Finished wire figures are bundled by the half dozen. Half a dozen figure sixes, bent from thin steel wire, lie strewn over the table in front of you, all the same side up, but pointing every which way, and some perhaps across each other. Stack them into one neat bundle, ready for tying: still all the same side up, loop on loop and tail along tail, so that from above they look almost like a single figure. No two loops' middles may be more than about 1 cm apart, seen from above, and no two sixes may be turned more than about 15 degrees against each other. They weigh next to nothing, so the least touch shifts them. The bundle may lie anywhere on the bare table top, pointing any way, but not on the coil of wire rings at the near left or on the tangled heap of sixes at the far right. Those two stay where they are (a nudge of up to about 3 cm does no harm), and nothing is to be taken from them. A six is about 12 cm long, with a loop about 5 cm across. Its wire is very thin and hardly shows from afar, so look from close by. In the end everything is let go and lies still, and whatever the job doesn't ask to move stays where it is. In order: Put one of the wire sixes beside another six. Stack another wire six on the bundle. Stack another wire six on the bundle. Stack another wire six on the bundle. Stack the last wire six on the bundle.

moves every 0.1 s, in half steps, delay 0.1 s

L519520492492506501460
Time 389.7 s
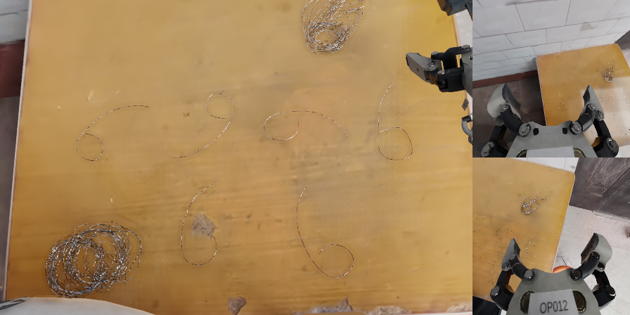C568 R535669348478560576596499529127e525664232 L390626369510556582599500488126e355636260

L538538481486512502460
L563564470478520505460
L576580463473526507460e489486509
L584590460469528508460e488480518
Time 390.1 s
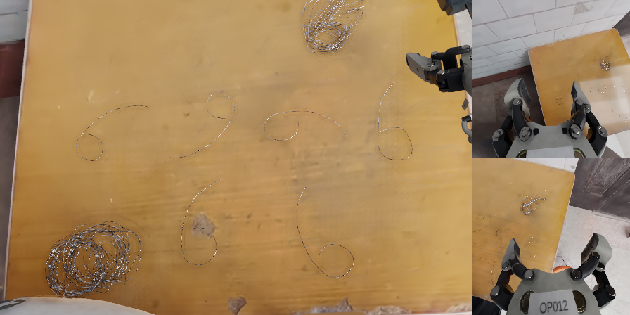C568 R535669348478560576596499529127e525664232 L399635364518565574597499477076e356636261

L576588461471526511460
L580590460471526511460
L582590460471526511472e514484533
L580588460473526513487e513478539
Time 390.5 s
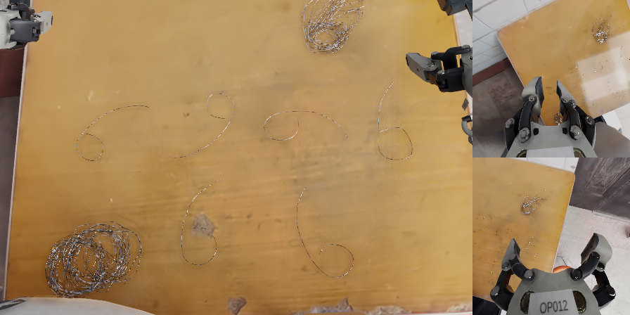C568 R535669348478560576596499529127e525664232 L416653356525581554591499459019e358634265

L574588463474526517500
L578592461474526517500
L578592461476526517500e546486545
L574594461476526519500e548480547
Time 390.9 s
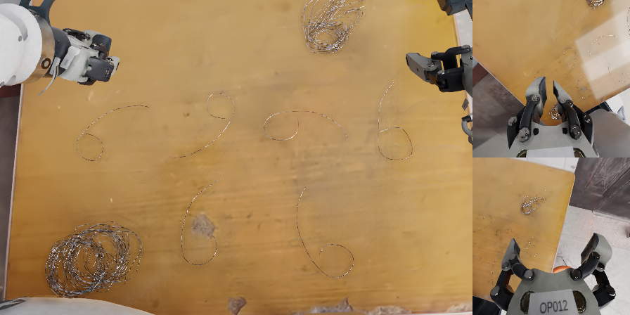C568 R535669348478560576596499529127e525664232 L432671348524591533582499443012e364632272

L568592466478526521500
L570594465480524520500
L568598464480522520500
L555588469484518518500e572482532
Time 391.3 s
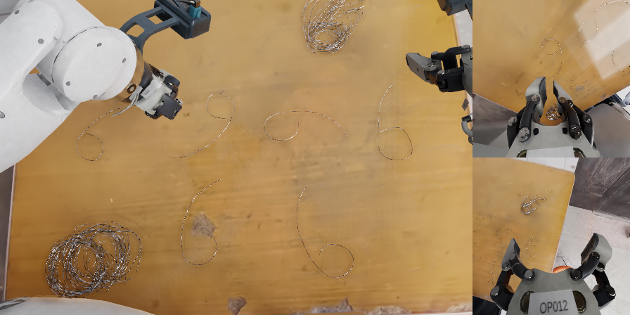C568 R535669348478560576596499529127e525664232 L446690340515598515571500430012e377630280

L540576479488514514500e562478527
L513552494495508511500
L507538495497504506500
L502518500
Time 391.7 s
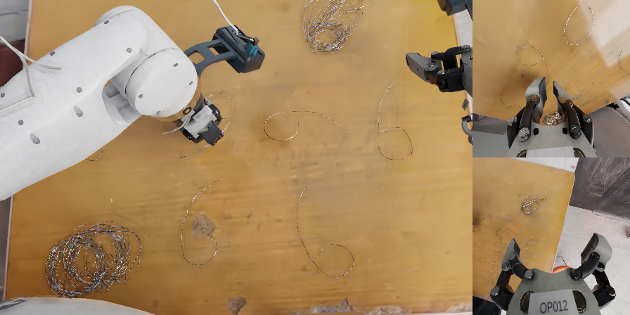C568 R535669348478560576596499529127e525664232 L454704336509599507565500424012e388628283

L500506500
hold
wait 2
L498506502
L498512502
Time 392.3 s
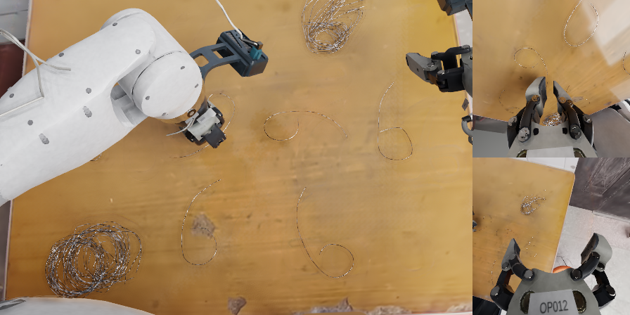C568 R535669348478560576596499529127e525664232 L454705336508600506564500423012e390628283

L498516502
L498514500
L498514498e495492507
L498514498e495490507
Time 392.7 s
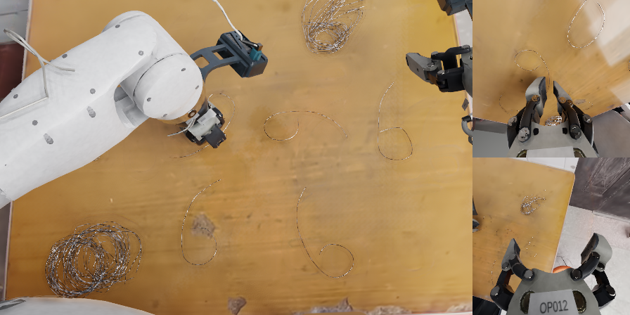C568 R535669348478560576596499529127e525664232 L454708337508599506564499423012e391628283

L492514503502498502500
L494510503
L498510500
L498510498
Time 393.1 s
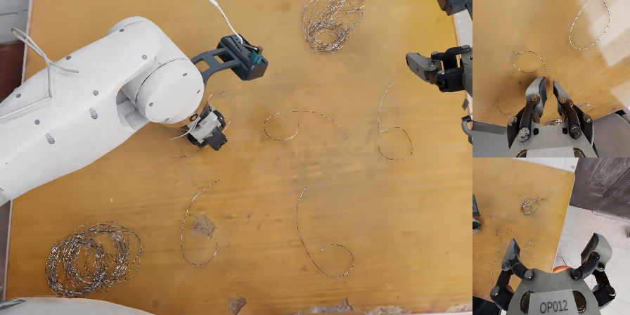C568 R535669348478560576596499529127e525664232 L453710337508599507565500424012e391627284

L500510496
L500510498e499492506
L500510498e499490508
L496508500
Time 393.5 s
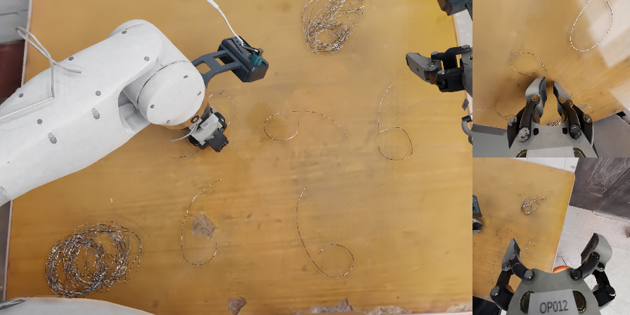C568 R535669348478560576596499529127e525664232 L454711337508599507565500424012e391627284

L500500500
hold
hold
hold
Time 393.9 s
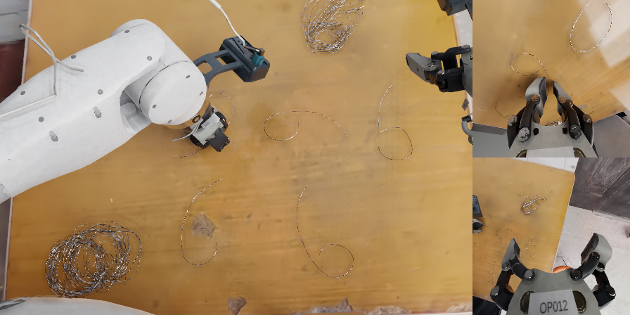C568 R535669348478560576596499529127e525664232 L454711337508599507565500424012e391626285

hold
L500504500
L500506500
L498506500500500498488
L498504498500500498488
L496504498
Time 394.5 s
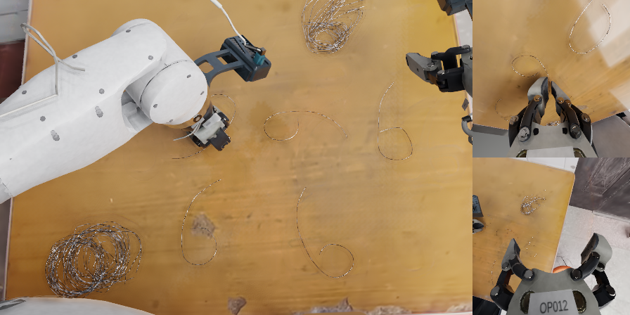C568 R535669348478560576596499529127e525664232 L455711338509599507565500424002e392626285

L498504498
L498504498
L498502498
L498490498
L498480498
L502466500
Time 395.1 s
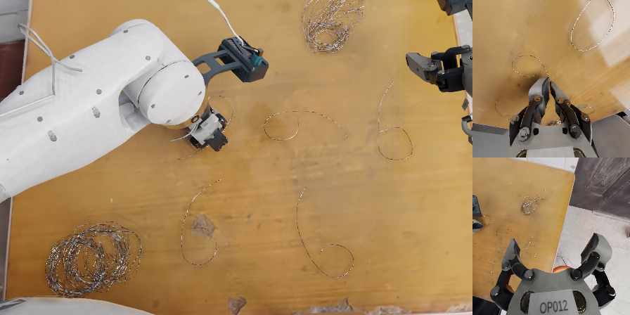C568 R535669348478560576596499529127e525664232 L453711337508599506565500424001e391626285

L506456503
L505470505e489482511
L504486504e495486509
L498496502
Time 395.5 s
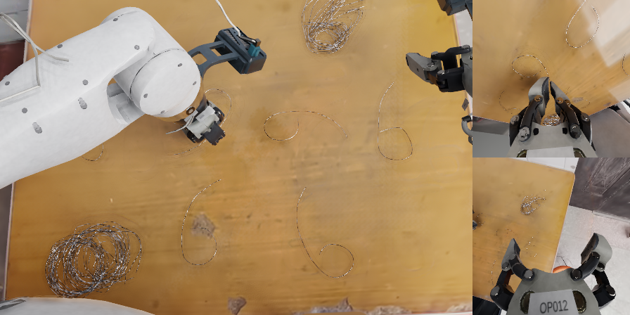C568 R535669348478560576596499529127e525664232 L454705337508599506565499424001e388624287

L502498502
L504496502
L504496502
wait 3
L499490492500520500499
L496482484500540500499
L487484477500562502499
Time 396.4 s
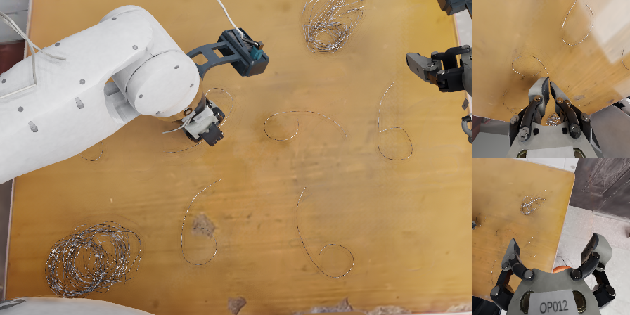C568 R535669348478560576596499529127e525664232 L454704336509599506557499418001e387623287

L485490472500580502499
L484496470502586502499
L482498468502586500499
L482500466500584502499e479470513
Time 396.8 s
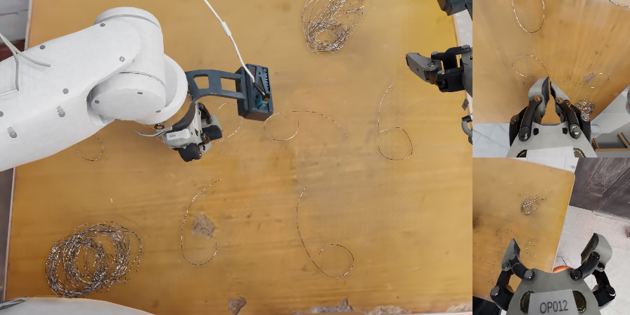C568 R535669348478560576596499529127e525664232 L452702330511599500503500400001e382619289

L482500468500584502499e486466516
L482502470502586502499
L480504468500584502499
L484506464498584502499
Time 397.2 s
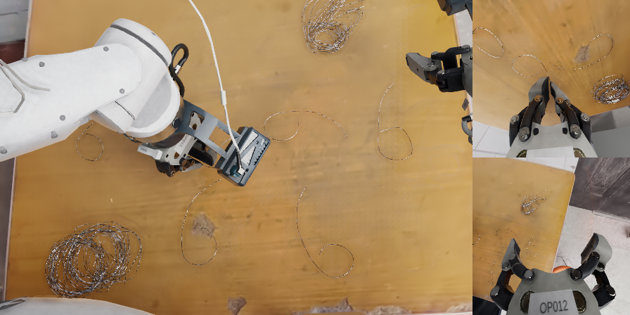C568 R535669348478560576596499529127e525664232 L450702323511599494444501417001e379612292

L468506472505592505499e535390538
L462508466503598508499e537408526
L465510460501602508499e548416518
L467512460501602506499e558422513
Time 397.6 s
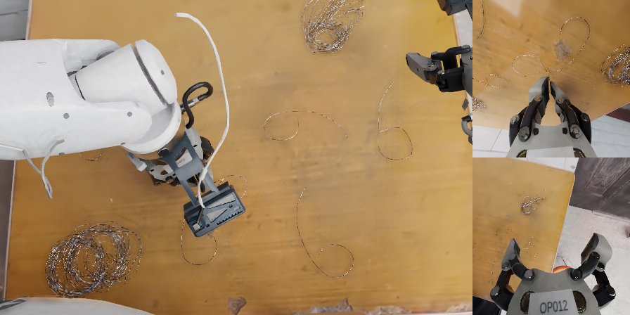C568 R535669348478560576596499529127e525664232 L448703317507599491407503462001e385596298

L467512464501596506499
L473512475503576506499
L481512478500560504499
L488514483500540502499
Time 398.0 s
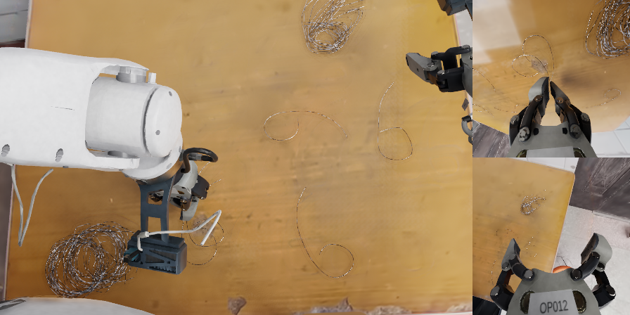C568 R535669348478560576596499529127e525664232 L444705310499599490403501524001e394585299

L491514491500526502499
L496510496500512502499
L496504500
L498500504
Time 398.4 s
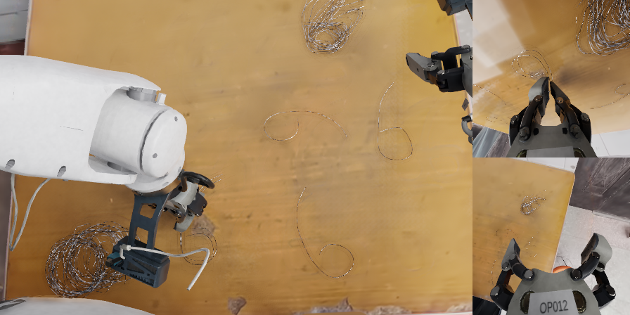C568 R535669348478560576596499529127e525664232 L443707308496599490408500540001e398584299

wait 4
L496508504500498500499
L495514505502494498499
L496516500
L496512496
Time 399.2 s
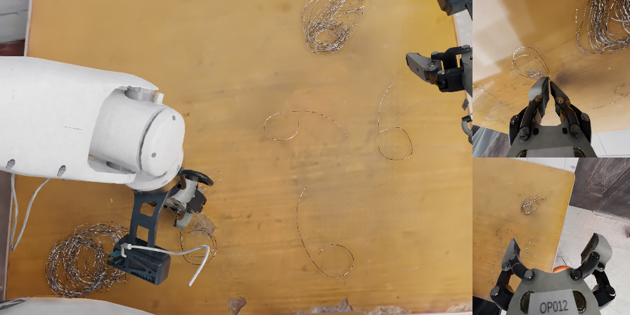C568 R535669348478560576596499529127e525664232 L442709310497600492407500538001e397585299

L500508498
hold
L502502498500500500514
L500500498498500500507
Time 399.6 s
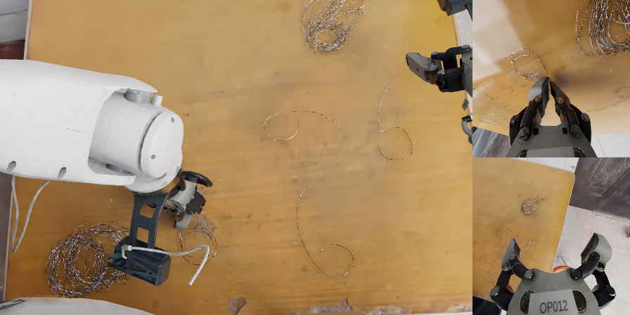C568 R535669348478560576596499529127e525664232 L442710310497600491407500537002e397586299

hold
hold
L500494498
L500486498
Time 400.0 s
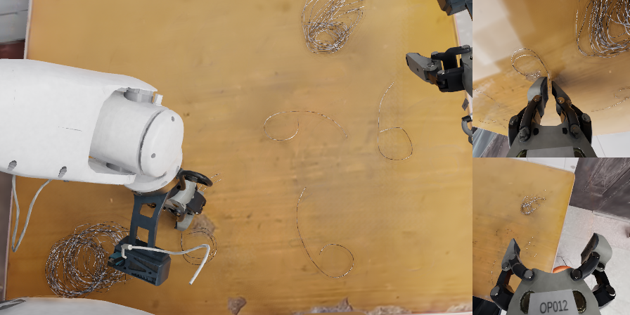C568 R535669348478560576596499529127e525664232 L442710309497600491407500537005e397585299

L486476518500506500506
L472468536500514500506
L444470569502528502500
L426476589502536502500
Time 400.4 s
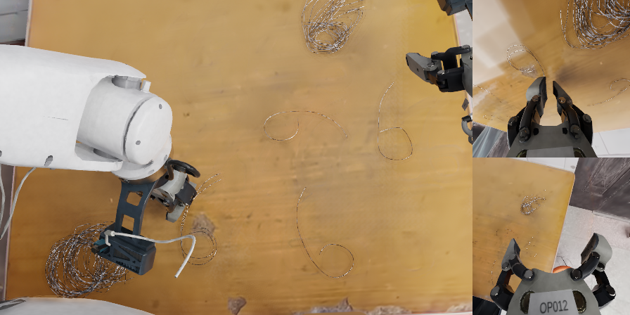C568 R535669348478560576596499529127e525664232 L438705313496599490411501545010e395582299

L415484603502536502500
L415490603502538502500
L415496603502538502500
L415500601502538502500
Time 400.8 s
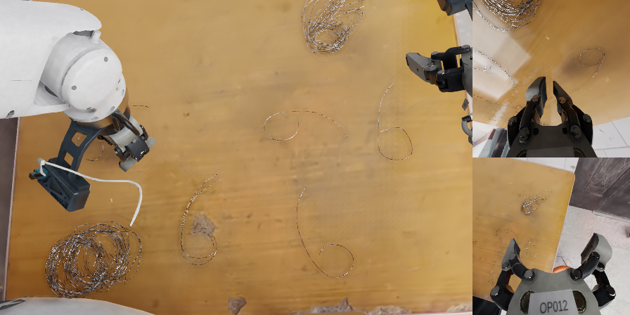C568 R535669348478560576596499529127e525664232 L423703333494600492429501570011e393580299

L426506585502530502500
L436510572500524502500
L459514545500516502500
L473516529502508502500
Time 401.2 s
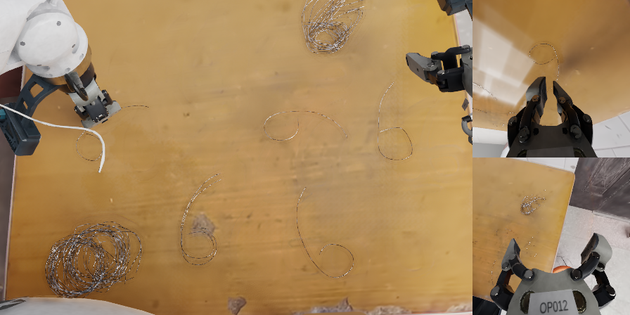C568 R535669348478560576596499529127e525664232 L410704348492600494446501584011e392586299

L491510511
L495502505
hold
hold
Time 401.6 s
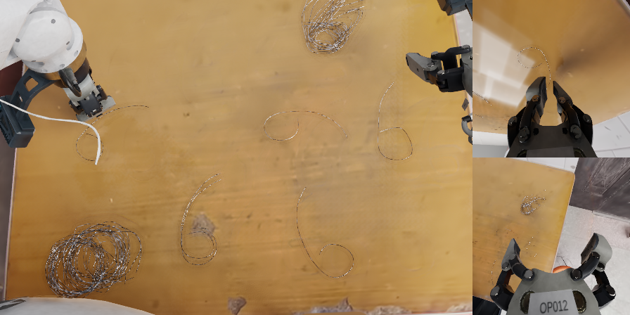C568 R535669348478560576596499529127e525664232 L408706351492600495448500585011e392590299

hold
L498508502
L498518502
L498524500
L498522500
L498516500
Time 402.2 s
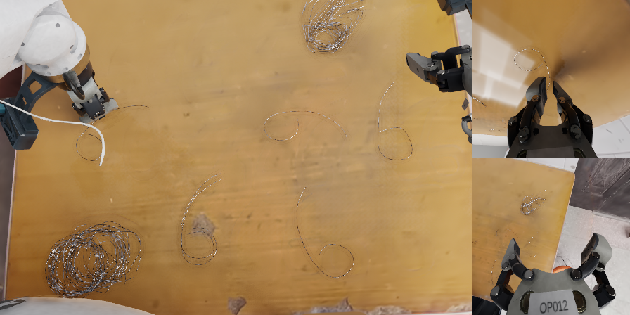C568 R535669348478560576596499529127e525664232 L408709351492600495448500585011e393593299

L498512500
L498510500
L500508500
L500504500498500502489
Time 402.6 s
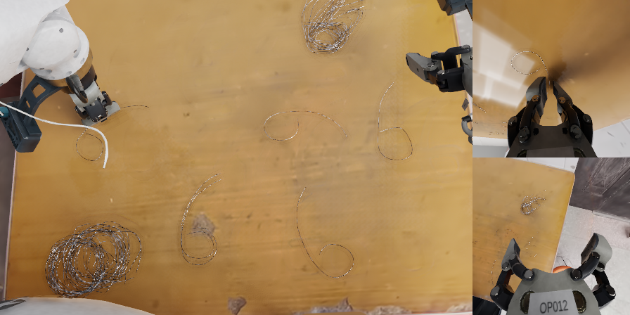C568 R535669348478560576596499529127e525664232 L408711351492600495448500585011e394596298

L500504500498500502489
hold
hold
L500502496
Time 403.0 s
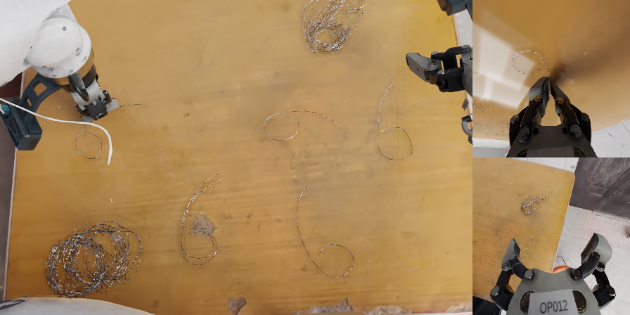C568 R535669348478560576596499529127e525664232 L408711352491599495448500585001e394597298

L500502496
L500490496
L500478496
L500464502
L501454506
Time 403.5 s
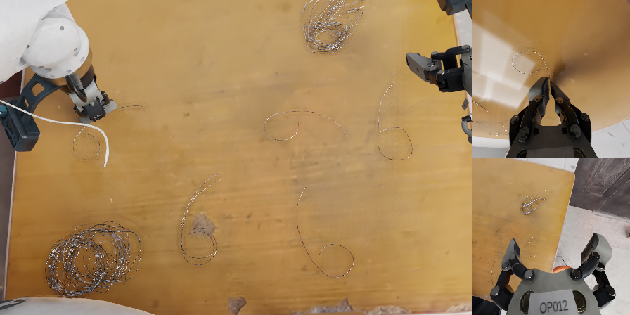C568 R535669348478560576596499529127e525664232 L407709350491599494448500585001e394594298

L500470504
L500486502
hold
L500496502
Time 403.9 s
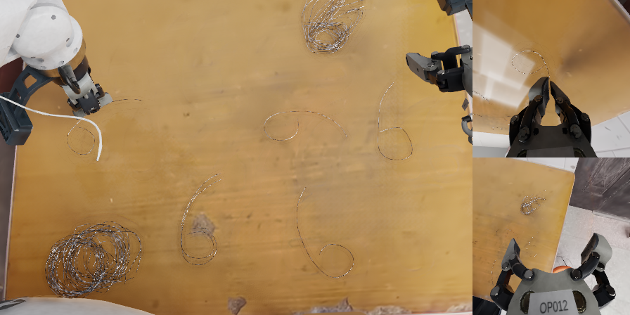C568 R535669348478560576596499529127e525664232 L408705351491599494448500585001e393589299

L500498504
L500498504
hold
hold
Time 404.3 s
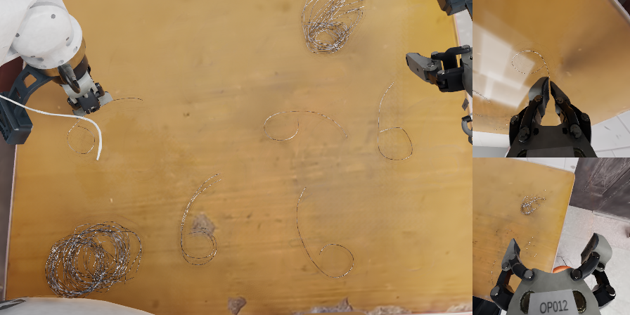C568 R535669348478560576596499529127e525664232 L408704351491599494448500585001e393589299

hold
L514488482500492500499
L530478464500484498499
L557480435500472498499
L574488413500462500499
